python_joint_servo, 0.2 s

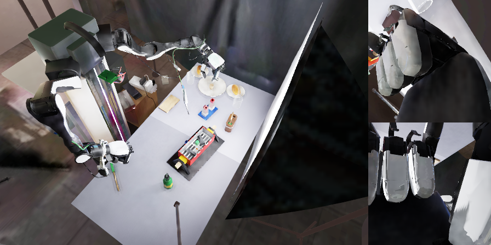R joints -85 -36 44 -21 64 -68, 257 -262 54, -27 19 -94, -58 -81 0, 39, tips 32 102 73, 35 37 78, 22 74 4, 40 70 -7, 51 71 -24. L joints -59 -11 80 5 55 101, 418 413 125, -1 -80 -60, 100 -2 2, 39, tips 34 -101 84, 36 -35 86, 20 -70 21, 33 -71 6, 48 -69 -7. Camera 799 -554 1161, -28 49 -83, 87 50 0
right.servo_j([-1.481, -0.633, 0.765, -0.365, 1.120, -1.190])
right.gripper.move(0.039)
right.move_thumb(0.032, 0.102, 0.073)
right.move_index(0.035, 0.037, 0.078)
right.move_middle(0.022, 0.074, 0.004)
right.move_ring(0.040, 0.070, -0.007)
right.move_little(0.051, 0.071, -0.024)
left.servo_j([-1.024, -0.200, 1.388, 0.079, 0.955, 1.755])
left.gripper.move(0.039)
left.move_thumb(0.034, -0.101, 0.084)
left.move_index(0.036, -0.035, 0.086)
left.move_middle(0.020, -0.070, 0.021)
left.move_ring(0.033, -0.071, 0.006)
left.move_little(0.048, -0.069, -0.007)

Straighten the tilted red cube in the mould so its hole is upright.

right.gripper.move(0.046)
right.move_thumb(0.032, 0.101, 0.073)
left.servo_j([-0.722, -0.214, 1.143, 0.015, 0.833, 1.609])
left.gripper.move(0.045)
left.move_index(0.036, -0.036, 0.085)
